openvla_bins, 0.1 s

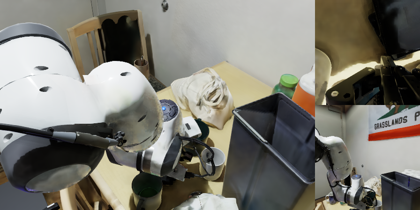R 59 186 959, 13 51 85, -91 -27 30, 0. Camera 782, 0 -76 -65

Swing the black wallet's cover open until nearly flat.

126 124 122 129 129 134 0
